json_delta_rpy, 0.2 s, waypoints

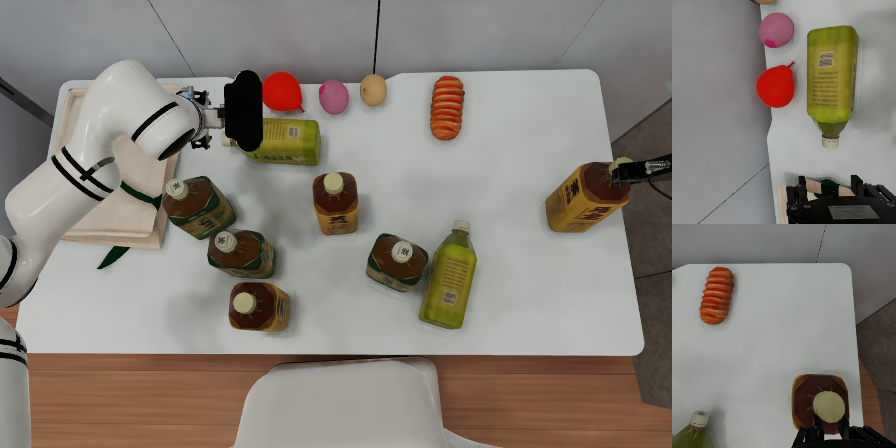R 386 -423 214, 20 0 -98, 0 -100 0, 21. L 513 240 192, 46 16 -87, -89 7 -46, 53. Camera 155 -6 848, 25 4 -97, -1 -100 -4

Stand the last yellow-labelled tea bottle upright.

{"right": {"position": {"x": 18.9, "y": 2.7, "z": 4.1}, "rotation": {"roll": 0.0, "pitch": -0.8, "yaw": 0.1}, "grip": 0.01}, "left": {"position": {"x": 7.7, "y": -3.4, "z": -87.3}, "rotation": {"roll": 0.6, "pitch": -0.4, "yaw": -0.1}, "grip": 0.85}}
